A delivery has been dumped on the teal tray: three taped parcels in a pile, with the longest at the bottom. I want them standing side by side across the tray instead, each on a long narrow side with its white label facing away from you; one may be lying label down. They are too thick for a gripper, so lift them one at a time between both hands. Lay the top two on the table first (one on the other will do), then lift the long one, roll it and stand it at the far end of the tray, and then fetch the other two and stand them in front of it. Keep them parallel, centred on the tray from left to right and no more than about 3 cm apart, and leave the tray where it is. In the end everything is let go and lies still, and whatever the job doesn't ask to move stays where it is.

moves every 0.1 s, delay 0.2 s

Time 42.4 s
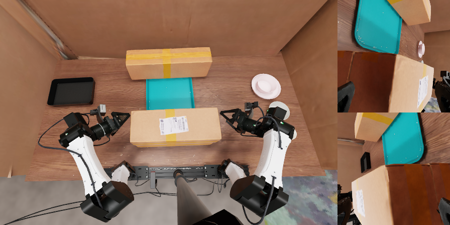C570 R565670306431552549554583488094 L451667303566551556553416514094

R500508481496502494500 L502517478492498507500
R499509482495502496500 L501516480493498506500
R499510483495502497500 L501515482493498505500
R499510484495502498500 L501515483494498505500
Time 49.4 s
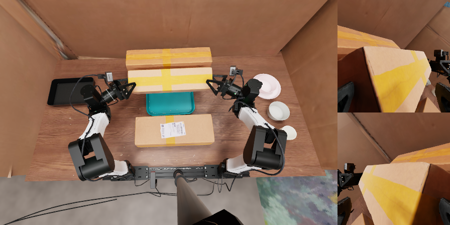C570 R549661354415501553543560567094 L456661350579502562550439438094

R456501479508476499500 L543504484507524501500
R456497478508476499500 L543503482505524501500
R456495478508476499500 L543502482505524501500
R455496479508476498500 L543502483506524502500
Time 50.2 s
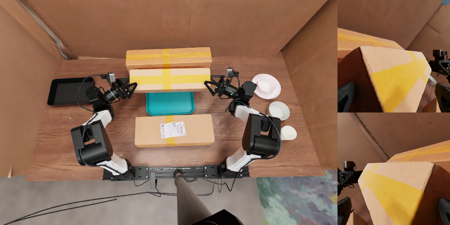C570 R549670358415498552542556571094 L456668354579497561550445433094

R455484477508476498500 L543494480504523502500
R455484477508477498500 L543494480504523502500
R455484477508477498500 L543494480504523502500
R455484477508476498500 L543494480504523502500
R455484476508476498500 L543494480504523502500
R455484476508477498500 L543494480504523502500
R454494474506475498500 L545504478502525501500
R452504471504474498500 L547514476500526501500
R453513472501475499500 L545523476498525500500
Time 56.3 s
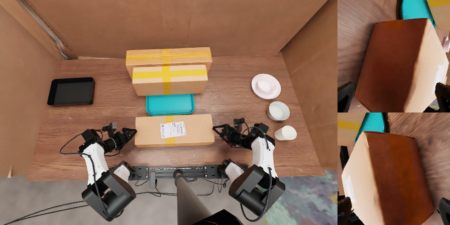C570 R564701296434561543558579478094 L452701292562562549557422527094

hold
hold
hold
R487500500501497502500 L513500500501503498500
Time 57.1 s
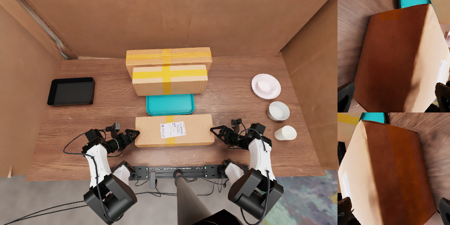C570 R560702295433561541560578482094 L456702291564562546559422523094

R468490484487500519500 L530491488489499480500
R470486482486499524500 L531486485488500475500
R464480478486497529500 L537480482489502469500
R464467486492497529500 L536467489494502470500
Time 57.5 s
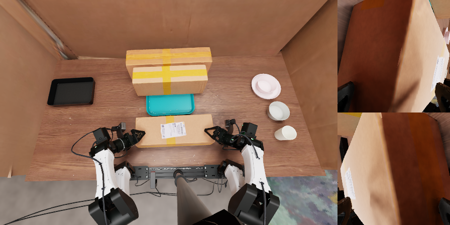C570 R554702294431560540558579481094 L463702290566561545557421524094

R464453493497497529500 L535455496498502471500
R463439500501496530500 L534441504503503471500
R462426507506494532500 L533427512508504470500
R463431505506493533500 L534432511509505469500
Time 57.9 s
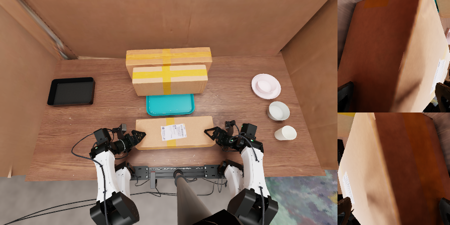C570 R554701292434564539560576476094 L463701289564564543557423530094

R462427506508490533500 L534428511512507469500
R462438500506489532500 L534439506510508469500
R462427504510488531500 L534428510514510470500
R462435500508488531500 L535437505512510471500
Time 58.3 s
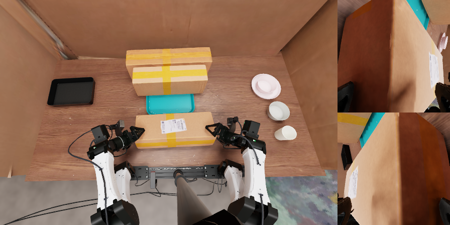C570 R554693297434561544558578478094 L463692293563561548555421527094

R461425504512486531500 L535427510515512472500
R461434500510485530500 L535435504512513472500
R461425503512483529500 L535426508515515473500
R461434498510483529500 L535436503513515473500
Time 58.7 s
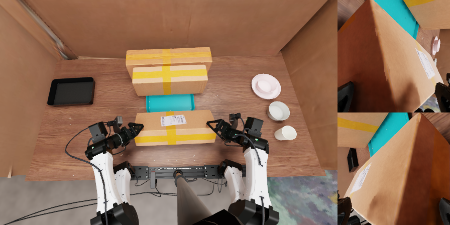C570 R554686301434557548557580482094 L462685297563557553555419522094

R460426502513481529500 L536429506515517472500
R460436497510481529500 L536437502512517473500
R460438494509481529500 L536442498511517473500
R459431496512479529500 L537435501513519474500
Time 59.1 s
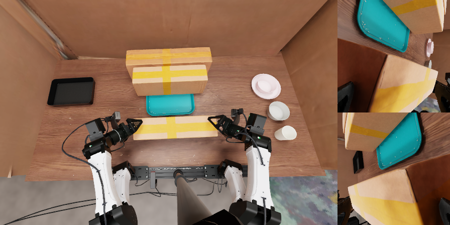C570 R554679305433554551556582487094 L462678302564553556554418517094

R459434495511479528500 L537438499512519474500
R459437491509479528500 L537441496511519474500
R458438498512476527500 L535442502514521474500
R456433509516473528500 L533437514518524474500
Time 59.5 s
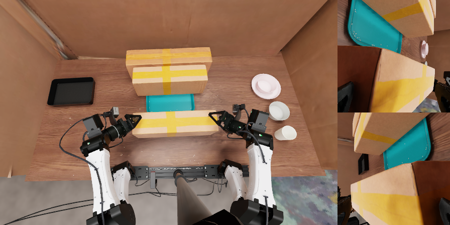C570 R554675308432550553555583492094 L462673305565550558554417512094

R457435503514474527500 L534438509516523475500
R457442501512472526500 L533445508516524475500
R456450502512471525500 L532452508515525476500
R456452505513470524500 L532456509514526476500
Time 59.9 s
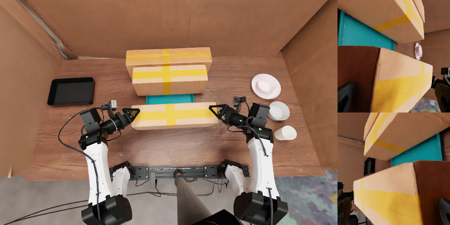C570 R553670317428543555553585504094 L461669313568542561552415501094

R457453492509472523500 L534456499512525478500
R457454488508472522500 L534455496512525480500
R457454488509472521500 L534455495512525480500
R457457487508471520500 L534456497513525481500
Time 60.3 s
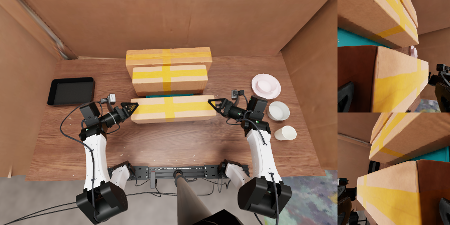C570 R552670325425536555550586512094 L459669320571536560549413495094

R457459484506471520500 L534457495513525481500
R457458483507471519500 L535456493513525482500
R457457483508471518500 L535456493513525482500
R457457482507470518500 L535456492513525482500
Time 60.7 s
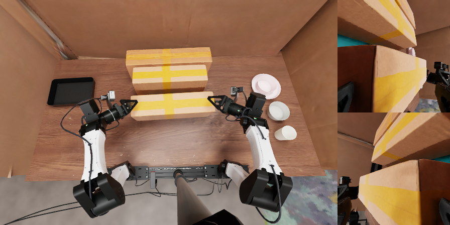C570 R552670329423533555548586517094 L458669324573533560547412491094

R457457482508470518500 L535458492512525482500
R457457481508471517500 L536458490511525483500
R458457477507472517500 L536458487510525483500
R458457475506472517500 L537457484510524483500
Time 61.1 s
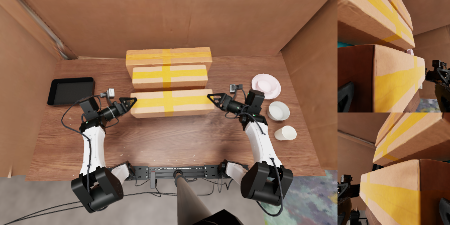C570 R551670333421530553547586520094 L458669327575530559546412487094

R459457474506472517500 L537458483510524484500
R459458473506472516500 L537459483509523483500
R459458473506472516500 L537459483510523483500
R459458473506472516500 L537459482509523483500
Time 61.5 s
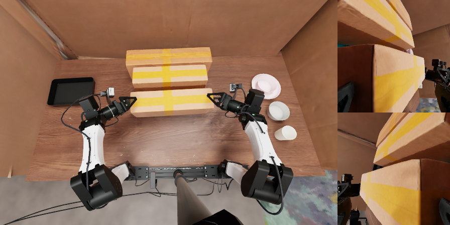C570 R551670333421530553546586521094 L457669328575530559546412486094

R459458474506473516500 L538463480506523483500
R459459474506473516500 L538463480506523483500
R459459474506473516500 L538463480506523483500
R459460473505473516500 L538463480506523483500
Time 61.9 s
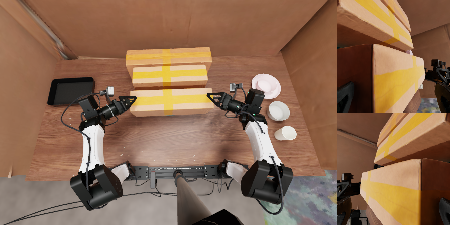C570 R551669333420529553546586521094 L457668329575529560546413483094

R459460473505473516500 L538463480506523483500
R459460473505473516500 L538463480506523483500
R457468479508471516500 L538470487509526483500
R455476485511469515500 L537478495512528483500
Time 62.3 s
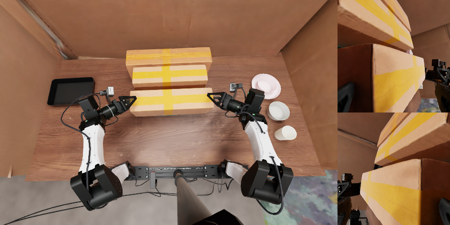C570 R551669333420529553546586521094 L457668329575529560546413484094

R455489484507469515500 L537486497512528483500
R455498479503470515500 L537491493510527483500
R457502475502472515500 L538493487508525484500
R458506472499473514500 L538498483506523485500
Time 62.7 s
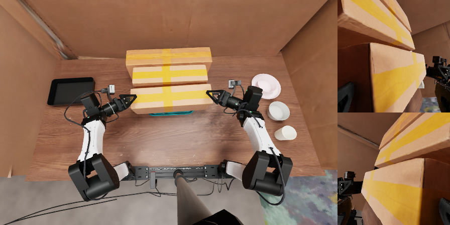C570 R550671339419523553545583532094 L456672334577525558545414477094

R461508477502475512500 L536501487509522487500
R463506484507476510500 L534502493513521489500
R471505489505482507500 L525502497509516492500
R480504494502488505500 L517501499503510494500
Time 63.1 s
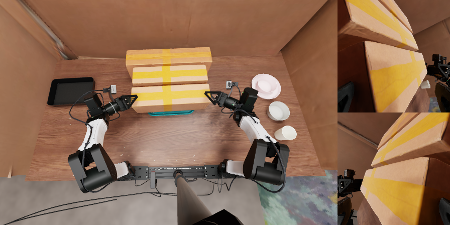C570 R550677343418518554544580540094 L456678338578519560547419465094

R492501496501494503500 L504498500502505496500
R504500501500498502500 L493497504502501498500
R517497500498499502500 L480493500500501498500
R528493498497498502500 L470490498
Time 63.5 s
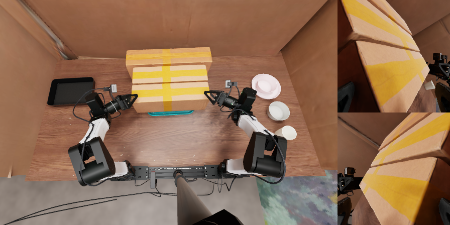C570 R550678344417516554544578544094 L456678340578517560547421461094

R532474492496499501500 L466472493500500501500
R530453488499498499500 L468456489501499504500
R525436482503498497500 L474444485503496508500
R524427482507498494500 L476436485505493513500
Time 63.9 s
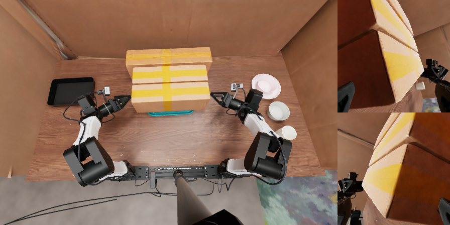C570 R559680340418523552540588524094 L447678335578522559540411480094

R515445492513498493500 L485451492507495512500
R508465503518497492500 L490471501508497510500
R501481504513497495500 L495489504505499506500
R501484504509497498500 L496493504503500504500
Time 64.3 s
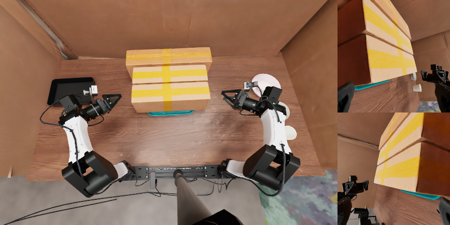C570 R566665333419528552541590517094 L441663329573527563546413485094

R501484505507498499500 L497492504503500503500
R501484505506498499500 L497492504504500502500
R500488504504499500500 L497492504503500502500
R500494502 L498493503
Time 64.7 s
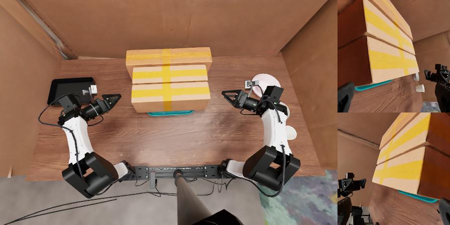C570 R566663333419527552544587523094 L441663329572529564549414484094

R500498501 L499495502
hold
hold
hold
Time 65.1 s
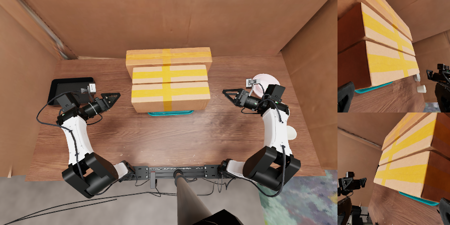C570 R566661334418526552544586526094 L440661330571528564550415482094

hold
hold
hold
hold
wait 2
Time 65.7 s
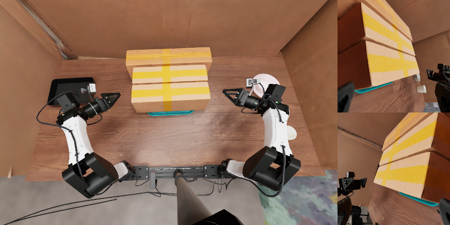C570 R566661334418525552544586526094 L440661330571528564550415482094

hold
hold
hold
hold
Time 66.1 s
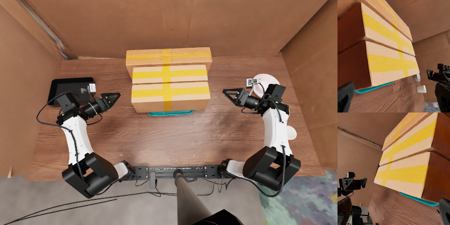C570 R566661334418525552543586526094 L440661330571528564550415482094

hold
hold
hold
hold
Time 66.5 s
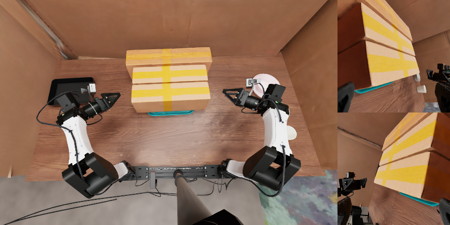C570 R566661334418525552543586526094 L440661330571528564550415482094

done
